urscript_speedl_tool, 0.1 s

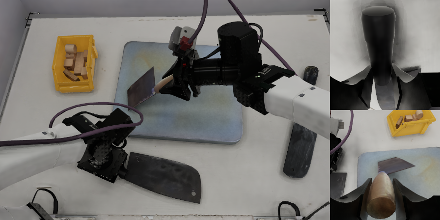R -10 540 330, -93 32 18, 19 0 98, 35. L -152 719 160, -13 99 5, 38 0 93, 31. Camera 736, -2 90 43, 100 3 0

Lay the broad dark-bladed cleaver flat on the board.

speedl(in_tool([-0.151, 0.006, -0.016, -0.01, -0.33, -0.03]), a=5) # right
rq_move(255) # right
speedl(in_tool([0.000, 0.000, 0.000, 0.00, 0.00, 0.00]), a=5) # left
rq_move(255) # left
